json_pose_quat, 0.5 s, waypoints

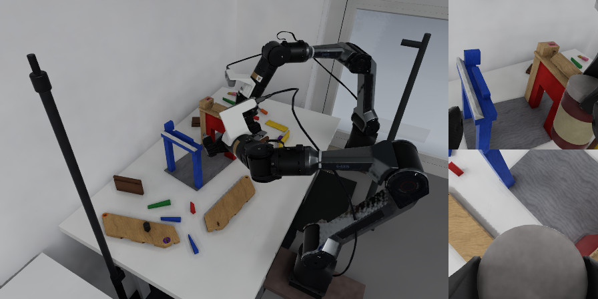R 345 35 227, 30 36 -88, 60 -79 -12, 66. L 309 201 293, 76 -59 -28, -55 -81 21, 88. Camera -27 787 775, 38 -68 -63, -87 -49 0
{"right": {"position": [0.345, 0.035, 0.227], "rotation": [0.130, -0.924, -0.297, -0.205], "gripper": 0.066}, "left": {"position": [0.309, 0.201, 0.293], "rotation": [0.255, 0.780, -0.178, 0.542], "gripper": 0.088}}

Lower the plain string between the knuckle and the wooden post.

{"right": {"position": [0.393, 0.072, 0.188], "rotation": [0.156, -0.868, -0.419, -0.214], "gripper": 0.024}, "left": {"rotation": [0.255, 0.780, -0.179, 0.543]}}
